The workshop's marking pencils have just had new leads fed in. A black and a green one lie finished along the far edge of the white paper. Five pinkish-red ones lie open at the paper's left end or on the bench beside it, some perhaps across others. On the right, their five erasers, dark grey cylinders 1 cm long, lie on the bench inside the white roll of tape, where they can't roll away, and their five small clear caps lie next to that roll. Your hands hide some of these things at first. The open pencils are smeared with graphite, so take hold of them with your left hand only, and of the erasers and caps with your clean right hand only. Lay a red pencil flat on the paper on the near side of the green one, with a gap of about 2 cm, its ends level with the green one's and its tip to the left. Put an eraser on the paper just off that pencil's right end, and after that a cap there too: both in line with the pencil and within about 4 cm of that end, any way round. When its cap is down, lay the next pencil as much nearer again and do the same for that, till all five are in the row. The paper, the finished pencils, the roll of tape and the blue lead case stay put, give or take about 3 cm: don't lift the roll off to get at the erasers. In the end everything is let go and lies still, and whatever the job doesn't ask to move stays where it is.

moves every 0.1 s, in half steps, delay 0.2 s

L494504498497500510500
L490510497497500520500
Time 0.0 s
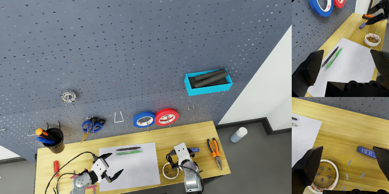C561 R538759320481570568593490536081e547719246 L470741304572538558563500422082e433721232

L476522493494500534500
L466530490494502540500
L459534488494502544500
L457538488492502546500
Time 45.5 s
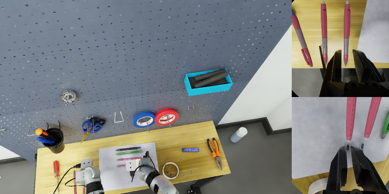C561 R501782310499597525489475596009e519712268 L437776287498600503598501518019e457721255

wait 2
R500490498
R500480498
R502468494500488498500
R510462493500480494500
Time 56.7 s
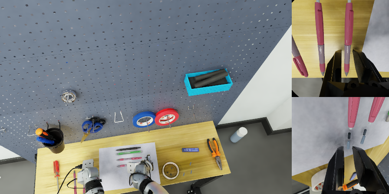C561 R506781310522589540490462592014e514714263 L437783288499600503598501518014e457720257

R498482496 L500500500500500500493
R496468492498494500500 L500490500500500500493
R501462488494490496500 L500480500
R507464488492482494500 L498466498
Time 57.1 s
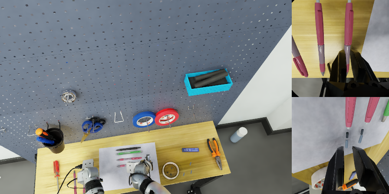C561 R506779310521589539490462592014e516715264 L437783288499600503598500518009e457720257

R511472489490478493500 L498458496
R514482495490476493500 L502458498498510504493
R514490495488476495500 L506462502500518504493
R516496495488476495500 L520476505500532504493e514504491
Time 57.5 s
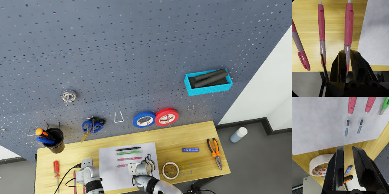C561 R508774309521590537479467592014e525714266 L438778288500600503599500517009e457721256

R518496495488476495500 L532488510500540504493e524504491
R518496495488474495500 L536494510500544506493
R518496495488474495500 L531496512500542508493
R518498495488476495500 L542498510500544506493
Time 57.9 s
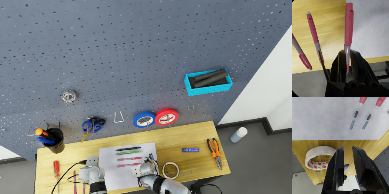C561 R512773308520592533465475590014e531712267 L442774290500600503600500498009e459721254

R510498497492486498500e518492503 L528498507500530504493e504504492
R512498497492486498500 L528500505500530504493
R510498499494490500500e514492501 L520500505500520502492e498502496
R516498499492486498500 L530500506500528500492
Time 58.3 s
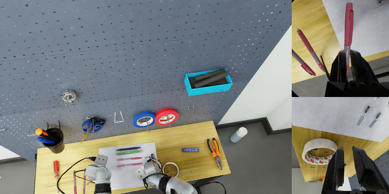C561 R515773307518594530451482586014e536710268 L447773292497600504597504475009e461722253

R508498498494492500500e512492501 L522502503500520500492e500502496
R514498499494488498500 L530502504500526500492
R518498497492484498500 L538502508500534500492
R516498499494488500500e518488501 L528502505500526502492e502502498
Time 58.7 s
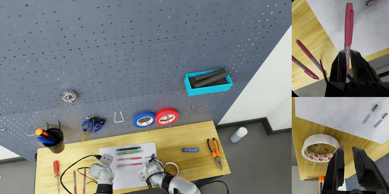C561 R517773306518594528445486582014e538709268 L451773293498600504593504463009e461722252

R514498499492486500500 L534504504500530502492
R516498499492482500500 L540504506500534500492
R516498501494486500500e516490501 L530504504500526500492e502500498
R514498499492486500500 L532504504500530500492
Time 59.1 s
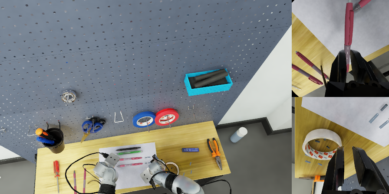C561 R520773306517595526437490577014e541707269 L456773294498600505585505447009e461722252

R518498499492484500500 L540502508502536502492
R526500499490480497500 L546504510502542502492
R526502499490478497500 L548504510502544502492
R526502499490478497500 L547504512502544500492
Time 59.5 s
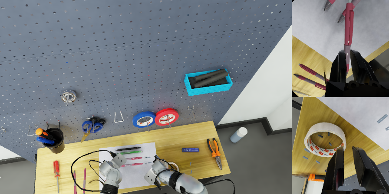C561 R523774305515596523428495569014e544705269 L461774296498600506573506432009e462722252

R528500499490478497500 L549506513502546500492
R528500497490478497500 L552506511502546500492
R526502497490480499500 L550506509500542500492
R524502499492482500500 L544506508500536500492
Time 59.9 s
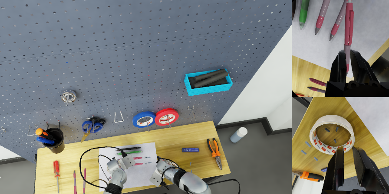C561 R527774304514597519418501557014e546702269 L469775298499600508552507415009e463721254

R522500501494486500500 L534506506500530500492
R520498503496488498500 L530506504500526498492
R520498503498490498500 L526504503502524498492
R520498505498492498500 L526502503502522498492
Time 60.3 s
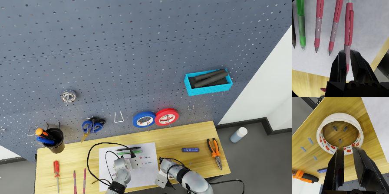C561 R530775303512598514412504547014e547701270 L475776300500600508533508406009e465720255

R518498505498492500500 L526502503502520498492
R516498507 L520500503500514498492
R514498505498494500500 L520500503500518498492
R516496507498492498500 L520500503500520498492
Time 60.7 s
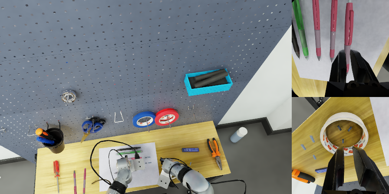C561 R531776302511599513408505539014e547700270 L478777301501600509520508402009e465719256

R514496507 L514500501500516498492
R512496507 L508500500500508498492
R510496507 L506500500
R508496506 L508500500
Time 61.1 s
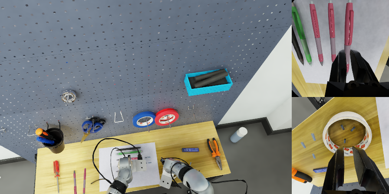C561 R532776302511599512406506535014e547699271 L480777301502600509512508401009e466719257

R508496506 L506500500
R508496506 L506498500
R506496506 L506498500
R504496506 L504498500
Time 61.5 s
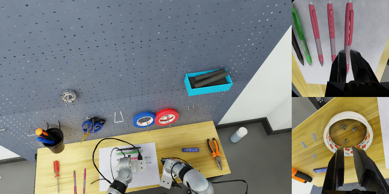C561 R533776302511599512406506535014e547699271 L480777301502600508511508401009e466719257

R502498502
hold
hold
hold
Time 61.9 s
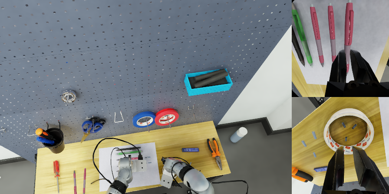C561 R533775303511599512407506536014e547699271 L481777301503600509511509401009e466719257

hold
R502520502500502500500 L500510500
R504538504500504500500 L500522498
R506542504500506500500 L500528498
R510536501498506500500 L498526498
R508526496 L498520498
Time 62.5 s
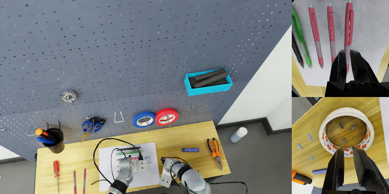C561 R532779304510599513407505538014e545701271 L481779301503600509511509401009e466718257

R506520494 L498514498
R504512492 L500508500
R500510494 L500506500
R500506492 L500504500
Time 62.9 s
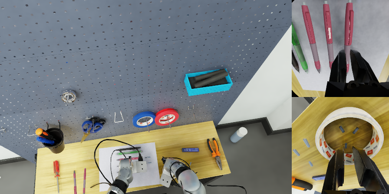C561 R533783304511599512409505540014e541704271 L481782301503600509511508401009e467717258

R502506494
R500506492498498500490 L500500500500498500514
R500506492498498498490 L500500500500498500512
R498504494 L500500500500498500508
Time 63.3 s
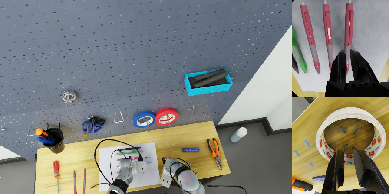C561 R534783304511599512409505540011e541704271 L481782301503600509511508401010e467717259

R498504496
R500492496 L498492500
R498480498 L498482500
R492466496 L492468498500492500500
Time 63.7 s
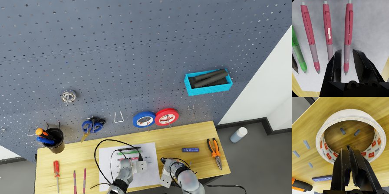C561 R534783304512599512408506540003e542704270 L481782301503600509512508401019e467718258

R488454499 L482460497500482502500
R482454501504508506500 L466462494500470500500
R476460501504516508500 L452468492498462500500
R466474504506524508500 L442480489498456500500
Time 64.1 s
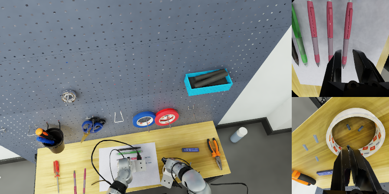C561 R535778303513598511408508539003e545701270 L479777300504600508519507402019e465719256

R460484504506530508500 L440488489498454500500
R458494504506534508500 L439496487496454498500
R456496502505536510500 L437498487496454498500
R456496504508536508500 L437498485496454500500
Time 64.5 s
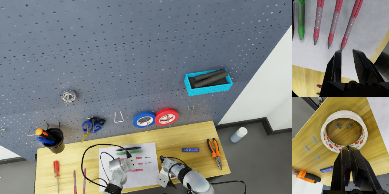C561 R529774303512598513416503553003e547701270 L469774298502600507546505411019e461722253

R458496504508536508500 L437500485496454500500
R456498504506536508500 L435500485496454500500
R458498504505536510500 L435502483496454500500e468502494
R460500504506536508500 L437504483496454500500e466502496
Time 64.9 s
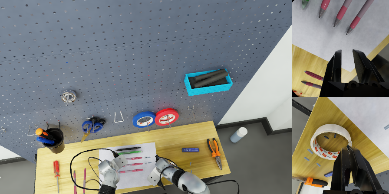C561 R522775303511598514428498569003e543704269 L458774295502600505568502427019e458723252

R464500504506538508500 L441504481496456498500
R462502504506538508500 L445506481496456498500
R464502504506538508500 L437506481496454500500
R464502502504536508500 L435506481496452500500
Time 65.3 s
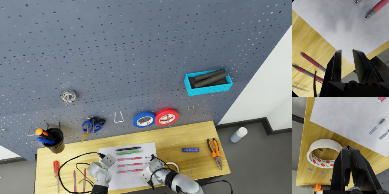C561 R516775303510598515441493581003e539707269 L449774293501600503583501445019e453722252

R464504502504536508500 L433506481496452502500
R466506502504534508500 L437506483496456502500
R470506502506532506500 L445506483496462502500
R478504503504526504500 L455506486498468500500
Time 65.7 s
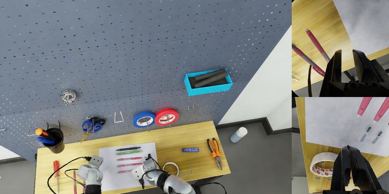C561 R509776303509598515459490591003e533710269 L439775290501600502595500470019e451722252

R480502503504522504500 L461506488498472500500
R484502503502518506500 L464504490498476502500
R484500503502516506500 L470504490498480502500
R484502501502514504500 L472502491498482502500
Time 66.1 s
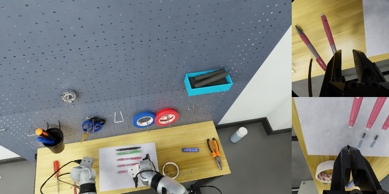C561 R505777303509598516473487595003e527712268 L432776289501600501599499488019e449721253

R484502499502512504500 L474502491498484502500
R486500499502508504500 L478500493498488502500
R486500499502510504500 L480502493498484502500
R486500499502514506500 L476500493498480504500
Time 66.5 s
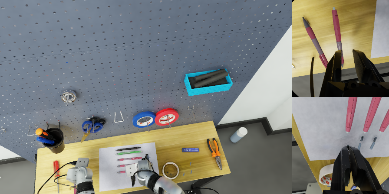C561 R503778303509598516481486597003e524712267 L429776288501600500600499498019e448720254

R488500499502512504500 L480500493498484504500
R490500499500506504500 L486500493498492502500
R494500500 L488500495
R490498499 L490500497
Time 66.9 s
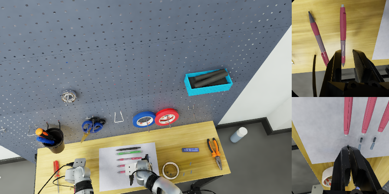C561 R503778303509598517489485598003e523713267 L427777287501600500600499507019e447719256

R490498499 L490498497
R488498499 L490498497
R490498499 L492498498
R494498502 L494500498
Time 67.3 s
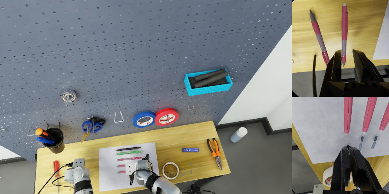C561 R503778303509598516489485598003e523713267 L427777287501600500600499508019e447719256

R494498502 L496500498
hold
hold
hold
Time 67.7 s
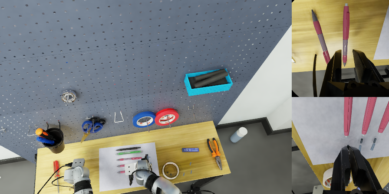C561 R502778303508598516489485598003e522713267 L426776287500600500600500508019e447719256

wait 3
R500508498
R498516496
R498520496
R502522492
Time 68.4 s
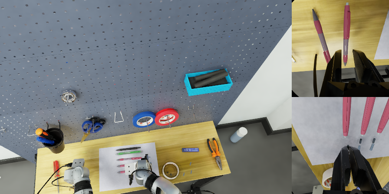C561 R501779303508598517489484598003e522713267 L426776287500600499600500508019e447719256

R504518492
R504514494
R504508494
R504506494
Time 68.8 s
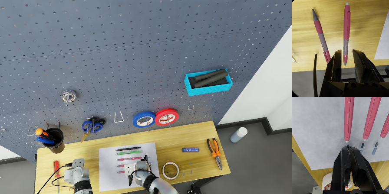C561 R501781303508598517489484598003e520713266 L426776287500600499600500508019e447719256

R500504494500500500507
R502504496498500500507
R500504496
hold
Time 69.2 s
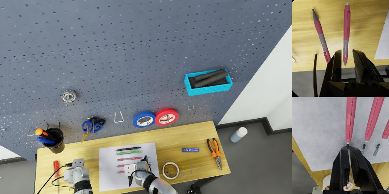C561 R501782302507598517489484598008e519713266 L426776287500600499600500508019e447719256

hold
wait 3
R500490500
R500480498
R504466496500490500500
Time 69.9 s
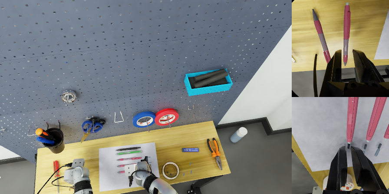C561 R501782302508598516489485598009e521713266 L426776287500600499600500508019e447719256

R512460495498480498500
R530462492496466496507
R545468488492458496507
R553478491494454498500
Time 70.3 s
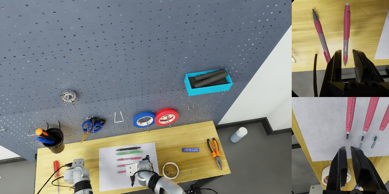C561 R504777302508599515483486598010e527712267 L426776287500600499600500508019e447719256

R553490487492452500500
R553496487492452502500
R557498487492452502500
R557500489492452502500
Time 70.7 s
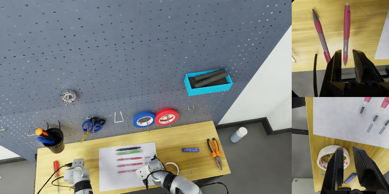C561 R516773301507599513458491591015e541708268 L426776287500600499600500508019e447719256

R559502487492454502500
R563504487490454501500
R567504491492456502500
R564504493494458500500
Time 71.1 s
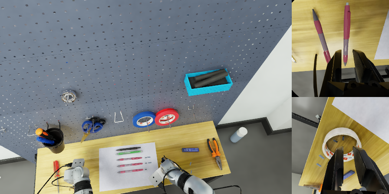C561 R528773299505599510435496576015e550703266 L426776287500600499600500508019e447719256

R558502497496462500500
R550502497496470500500
R544502498496476500500
R540502500498480498500
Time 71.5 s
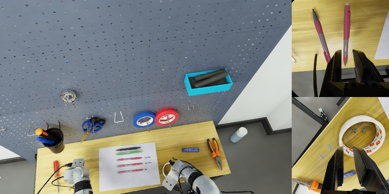C561 R539775297502600506417498555015e554698265 L426776287500600499600500508019e447719256

R536500502498482498500
R532500502500486498500
R530498502500490498500
R526498501500492498500
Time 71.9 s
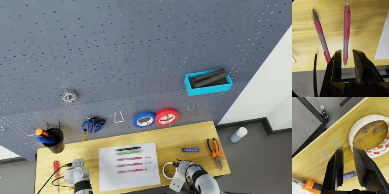C561 R543775296500600504411499545015e555697265 L426776287500600499600500508019e447719256

R526498503500490498500
R526498503500486498500
R524498503500486498500
R518498501500492498500
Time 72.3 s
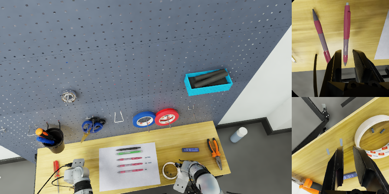C561 R546775296500600503407499537015e555697266 L426776287500600499600500508019e447719256

R512498503
R508498504
R510498505
R508498504
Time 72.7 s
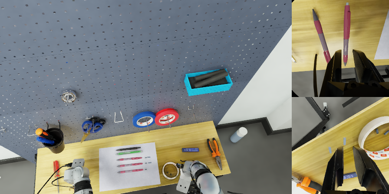C561 R547776296500600503406499533015e554697266 L426776287500600499600500508019e447719256

R508496504
R506498504
R506498504
R506498502
hold
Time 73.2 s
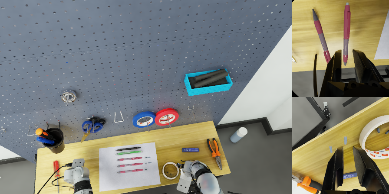C561 R548775296501600503406500534015e554697266 L426776287500600499600500508019e447719256

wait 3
R500518502
R498536502500498500500
R502540500498496498500
R510536493496494498500
